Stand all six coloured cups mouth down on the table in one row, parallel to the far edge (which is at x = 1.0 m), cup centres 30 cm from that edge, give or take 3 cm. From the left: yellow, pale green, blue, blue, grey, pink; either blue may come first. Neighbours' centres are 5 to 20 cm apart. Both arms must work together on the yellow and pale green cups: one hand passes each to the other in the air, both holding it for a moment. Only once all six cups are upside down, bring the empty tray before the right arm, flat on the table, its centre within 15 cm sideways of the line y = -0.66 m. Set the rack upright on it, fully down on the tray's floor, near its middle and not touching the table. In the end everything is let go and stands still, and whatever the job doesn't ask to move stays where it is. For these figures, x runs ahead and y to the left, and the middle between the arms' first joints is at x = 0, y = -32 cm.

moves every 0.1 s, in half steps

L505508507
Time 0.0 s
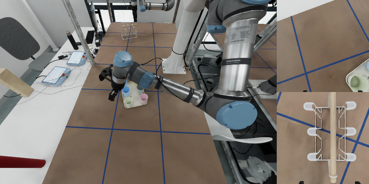C555 R485671691501600496470504595088 L463649348472596505536506593087

L516534523501496494500
L538570547502490489500
L564610575503484483500
L594644600502476479500
L624670618502472474500
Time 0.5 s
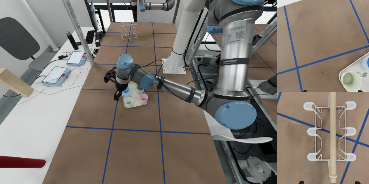C555 R485671691501600496470504595088 L468658354477597504532504595087

L651684629499468471500
L624642601501474477500
L639640601498474477500
L650632596500474478500
L663630594498472477500
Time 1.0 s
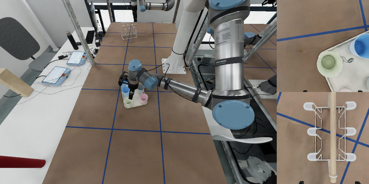C555 R485671691501600496470504595088 L490684372490599502517500599087

L665620587498472480500
L651600573497476482500
L617572553498482487500
L577546534499488491500
L545524520498492494500
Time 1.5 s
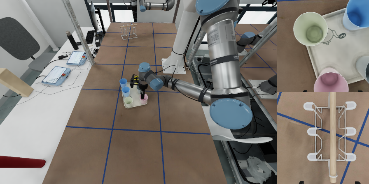C555 R485671691501600496470504595088 L510698382499600500505500600087

L524512510
L511504505
L506502501
hold
hold
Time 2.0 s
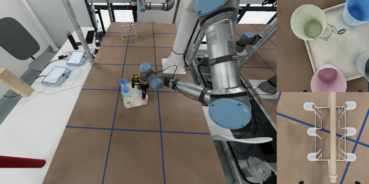C555 R485671691501600496470504595088 L512699383500600500504500600087

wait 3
L499512498
L499524496
L498534494
L499544491
L497544492
L498546497
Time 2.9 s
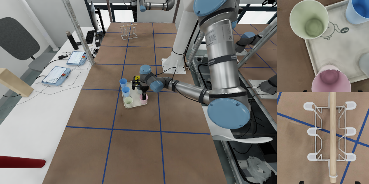C555 R485671691501600496470504595088 L512704382500600499504501600087

L499548498
L498550501
L498550501
L498540501
L498540501
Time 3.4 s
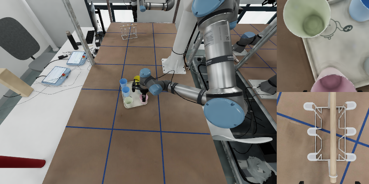C555 R485671691501600496470504595088 L512711382500600499504501600087

L498540501
L498536504
L498532504
L498522504501502502460
L498512504501502502460
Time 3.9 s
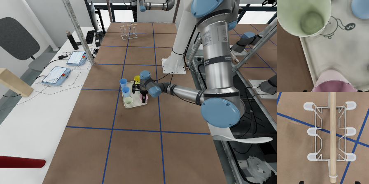C555 R485671691501600496470504595088 L512716382500600500504500600087

L498506501501500502460
L498500501
L498498501502500499460
L500496500500500500460
R500484500 L500474500500500500460
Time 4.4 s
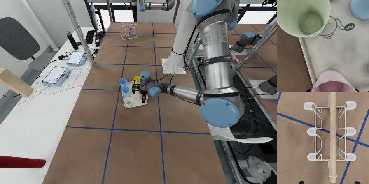C555 R485671691501600496470504595088 L512716382499600500504500600076

R500466500 L500454500
R500440483500502503500 L496418512504502502490
R498416465 L495390521509504506490
R499402428495512511500 L488370550520510515490
R498392396493518517500 L483358573532516524490
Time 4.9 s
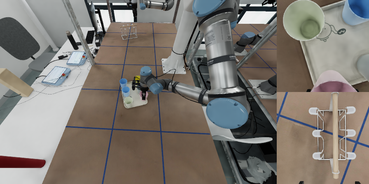C555 R485664689500600496471504596088 L512706384498600502505498600076

R499390369489524522500 L478356598542520532490
R499392352487528526500 L474356616547522536490
R501418382489522520500 L480390594537518528490
R502420377487522519500 L478392601538518530490
R503420371484524519500 L477390604541518530490
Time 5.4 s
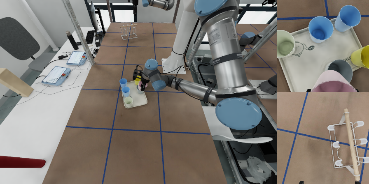C555 R485648668488599491483507598088 L508685400483595525518478596076

R503414357479526519500 L474382616546520534490
R503406344476528522500 L472372627550522536490
R502426377481520515500 L479398600539518529490
R501422372479520515500 L478394605542518529490
R501420368476520514500 L478390608542518529490
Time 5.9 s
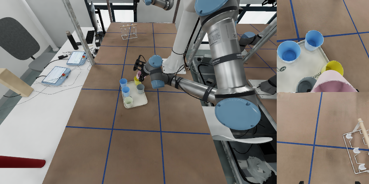C555 R485637650478596484494515599088 L505671414473585545530463588076

R501412355472522512500 L473378619547520533490
R502404342468524513500 L472370627550522533490
R504424376474518508500 L477398599540518526490
R503422371471518508500 L478396601543518526490
R503420368470516506500 L478392605544520528490
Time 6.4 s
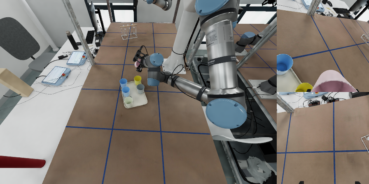C555 R485624628469591473504530595088 L501652433466565568547449572076

R503412354467518506500 L476380616548522530490
R503406344463518504500 L473370626552524532490
R504426376471514503500 L478398598542518525490
R504422373468512500500 L478394601542518525490
R503420368467512498500 L477392604544520525490
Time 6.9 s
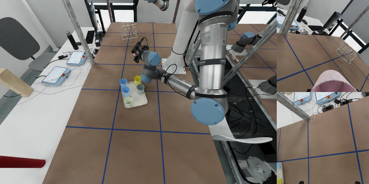C555 R485612608465585461511545588088 L497636449467542584561442553076

R504412356463512496500 L475380615548522527490
R505404343462514495500 L475370625552526529490
R505424377471510496500 L481398599540520523490
R504424373468510493500 L480394601542522522490
R503422368467508491500 L480390604543522524490
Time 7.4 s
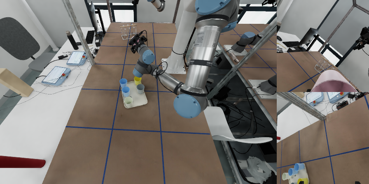C555 R486600589463578450517559579088 L495621464472519594573440533076

R503414357465508488500 L477380614549524525490
R503406344462508487500 L475370622553528527490
R503426378470506489500 L481396596541522520490
R504424373469506487500 L481394599542524522490
R505420370470504485500 L480390601542524522490
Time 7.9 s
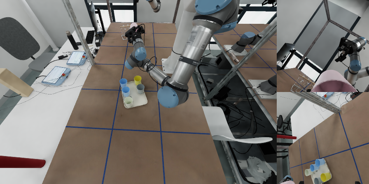C555 R486587567466570437524571566088 L491603482485491598583445508076

R504412356467504481500 L477380614549528525490
R503406344464502479500 L475368622552530525490
R505426377471502483500 L481396596541524520490
R505424375472500481500 L481392599541526520490
R505420370472500481500 L480390601542526522490
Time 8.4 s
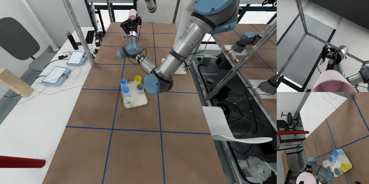C555 R487575547471562427532578553088 L488586498501468595588456484076

R505418367472500478500 L480388604542528522490
R506416365472498478500 L480386604543528524490
R505428382476498480500 L482400590538524520490
R505440402480498482500 L487414575531522517490
R504460432486498488500 L491440550522514511490
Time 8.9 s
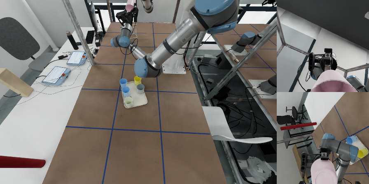C555 R487564529477555419541581543088 L485572512517450585589470465076

R502474457493500493500 L495460531513510508490
R501486477 L497476517508504504490
R501492487 L497486507
R501496494 L498492504
L498494501
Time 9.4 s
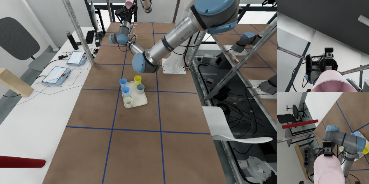C555 R487562525479553418542581541088 L485568515521447582588474461076

L498496501
hold
hold
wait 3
R499506491 L502494510
R496512483 L505488518
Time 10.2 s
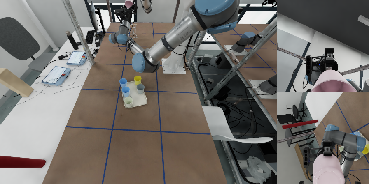C555 R487562525478553418543581541088 L485567515521447582588474461076

R494514477500498500492 L508484526
R492516474500500500492 L511482529
R492514479500500500485 L510486525
R494510485500500500485 L508490519
R494508492500500500486 L506494513
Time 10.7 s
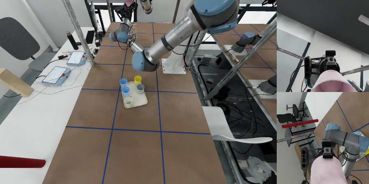C555 R487563522479553418542581541079 L485565518520447582588474461076

R497504495500500500487 L506498508
R496502498500500500486 L503500505
R497502500500500500487
R497500500500500500476
R498500501500500500477
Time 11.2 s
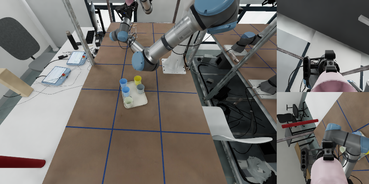C555 R487564521479553418542581541065 L486565520521446582588474461076

R498500501500500500460
R498500501500500500460
R498500501500500500460 L500502500499500498514
L499502498499500498512
L499502498499500498512
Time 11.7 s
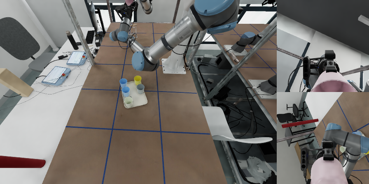C555 R487564521479553418542581541065 L486565520521446582588474461076

L499502498499500498512
R498482501 L497494485500500500511
R501462502 L491484470
R501434502 L486470449
R500414503 L479458432
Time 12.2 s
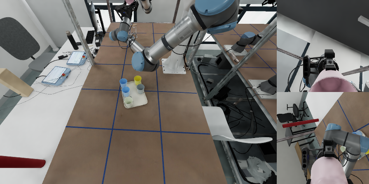C555 R487560521479553418542581541065 L486563517521446582588474460087

R500412503 L480456429
R500416503 L480458433
R500438503 L485470450
R500458503 L488480465
R500476503 L491490480
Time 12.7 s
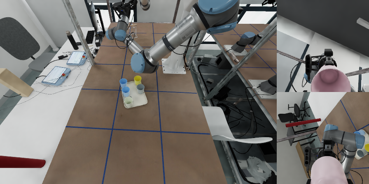C555 R486550521479553418542581541065 L484557510521446582588474460087

R500488503 L494496487
R498494501 L494498492
L495500493
L495500493
R500504500 L497500495
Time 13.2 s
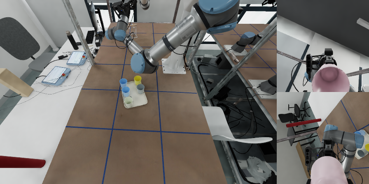C555 R486548521479553418542581541065 L483557508521446582588474461087

R502504499
R502504499
R502504499
R502504499
hold
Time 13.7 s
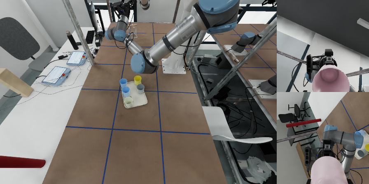C555 R486548521479553418542581541065 L483557508521447582588474461087

hold
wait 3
L500502503497500500500
L495510506495498496500
L487520509491494494500
L478536513486490490500
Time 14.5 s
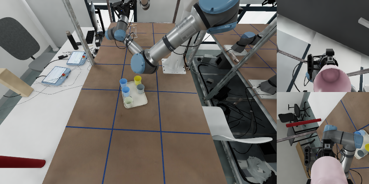C555 R487549521479553418542581541065 L482557508519448583588472462087

L467556516478484486500
L459574519473478482500
L450594520465474478500
L445614519458470475500
L437636515453468472500
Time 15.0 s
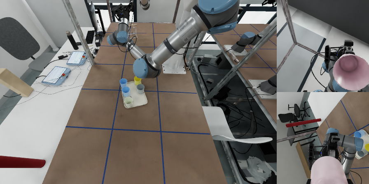C555 R486548521479553418542581541065 L476569511505460591589460477087

L434658507447464469500
L432680496442462465500
L434700482438462463500
L438720467434460461500
L446738450430460459500
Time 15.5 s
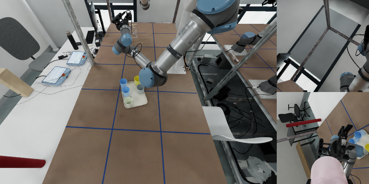C555 R486548521479553418542581541065 L467592511484486598582443505087

L456752430426460457500
L472696439443470467500
L482704422440472466500
L493712402438472463500
L505732377430470459500
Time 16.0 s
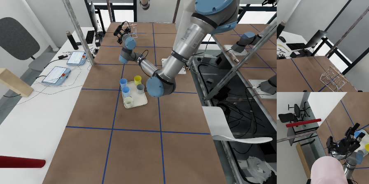C555 R486548521479553418542581541065 L461628500467527590564437543087

L508686397444476466500
L522694375440474463500
L537696357438474463500
L555710330431474458500
L548666359444480466500
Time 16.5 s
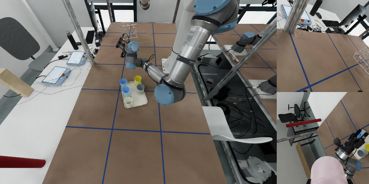C555 R486548521479553418542581541065 L463655484464557573547443568087

L563664342443480464500
L576658330442478462500
L593658308439478457500
L578622343452482465500
L590614335450482464500
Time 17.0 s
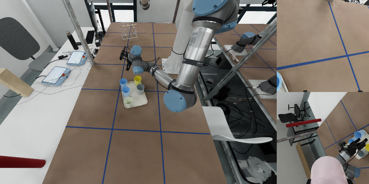C555 R486548521479553418542581541065 L475681456472584546526461588087

L596604330450482464500
L608598320448482463500
L617590314447482462500
L619576317449482462500
L615560330454484466500
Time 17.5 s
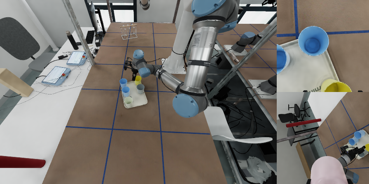C555 R486548521479553418542581541064 L490695430486597520512482598087

L605546349459486470500
L592534373466488475500
L576524399474490479500
L555516428480494485500
L536508453488496489500
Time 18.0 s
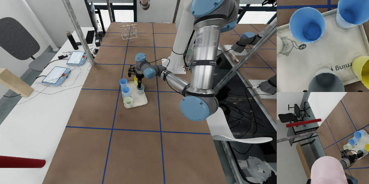C555 R486548521479553418542581541064 L502700413497600503505497600087

L521504474494498495500
L511502485
L506502491
L504502495
hold
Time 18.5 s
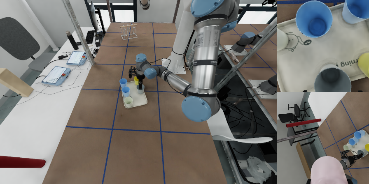C555 R486548521479553418542581541064 L505701410500600500504500600087

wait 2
R476518504502506496490
R412570520507518485490
R319656551515538470490
R329648548515536473490
R259744595525554458490
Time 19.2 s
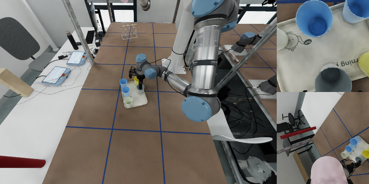C555 R471561525475558423553575539064 L505701409500600501504500600087

R313700582522544468490
R359656567517534476490
R318750624528548463490
R361704604523538470490
R388670588517530476490
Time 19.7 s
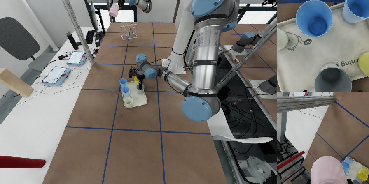C555 R445591539470571437573560533064 L505701409500600500504500600087

R357782666533546463490
R389732638525538470490
R413692617522530475490
R405802703537546462490
R432744669530536469490
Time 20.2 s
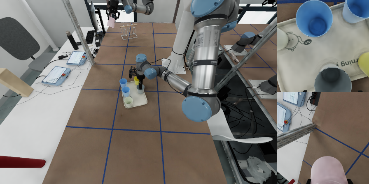C555 R429625559471583453586544525064 L505701410500600500504500600087

R449700640526530474490
R462794729539540461490
R477734684532532468490
R486690651526526474490
R512762728538536464490
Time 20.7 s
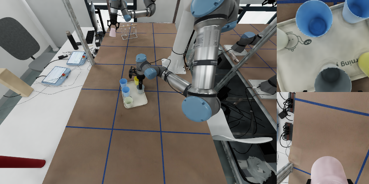C555 R423659583478593470595527515064 L505701410500600501504500600087

R516704684529528472490
R516664649524522478490
R545710708533528470490
R540660662526520477490
R562694705533526470490
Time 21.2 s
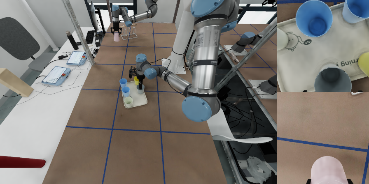C555 R426690613490599488599511504064 L505701410500600501504500600087

R551646657524520476490
R552626642522518480490
R537584596516512484490
R526554562510506490490
R515530536505504494490
